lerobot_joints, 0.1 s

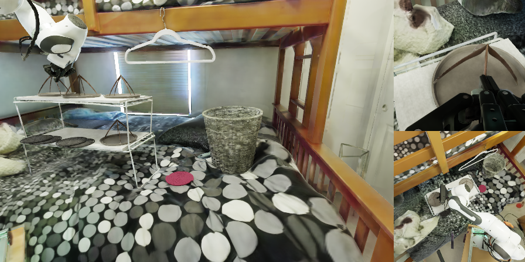R joints 44 15 15 -96 51 135 103, 700 -308 538, 74 27 -61, 28 -96 -8, 3. Camera -498 -238 587, 77 -56 -31, -60 -80 -2
{"j1.pos": 44.5, "j2.pos": 15.4, "j3.pos": 15.3, "j4.pos": -95.7, "j5.pos": 50.7, "j6.pos": 134.9, "j7.pos": 103.3, "grip.pos": 4}

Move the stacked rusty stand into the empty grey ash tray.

{"j1.pos": 44.5, "j2.pos": 17.3, "j3.pos": 15.7, "j4.pos": -94.6, "j5.pos": 51.0, "j6.pos": 136.0, "j7.pos": 102.4, "grip.pos": 1}
